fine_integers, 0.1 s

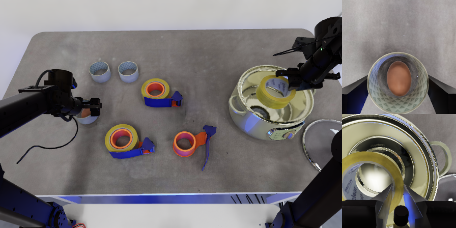R 399 -385 164, 17 -2 -99, -8 -100 1, 18. L 377 317 48, 41 1 -91, 3 -100 1, 78. Camera -8 -4 687, 51 1 -86, 2 -100 0
39946,-38457,16362,31153,-1274,2681,1786,37706,31696,4836,-30697,-487,-6596,7815

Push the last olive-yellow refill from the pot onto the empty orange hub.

39735,-38381,17931,31156,-1326,2660,0,37596,31598,4030,-30728,-475,-6528,3835
